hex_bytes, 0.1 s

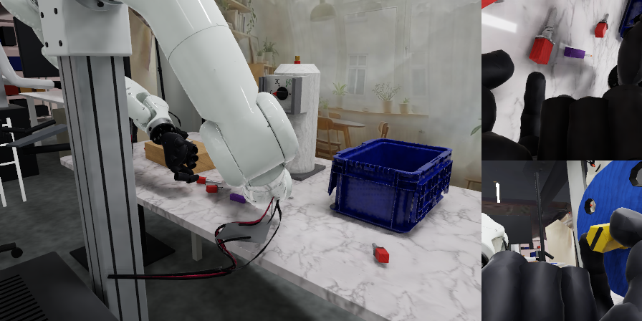R 6 192 934, 33 -68 66, 79 -19 -59, 16, tips -10 -143 194, -1 -160 185, -30 -138 94, -13 -136 83, 2 -128 80. L -138 322 922, 44 85 27, 51 1 -86, 22, tips -31 152 184, -20 170 179, -29 139 86, -18 136 76, 1 130 70. Camera 371, 0 29 96, 100 0 0

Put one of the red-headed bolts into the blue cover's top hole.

7C281883771B6D28C4FFF800800800800800800800800800800800800800800800800800800800800800BB9800800800800800800800800800800800800800800800
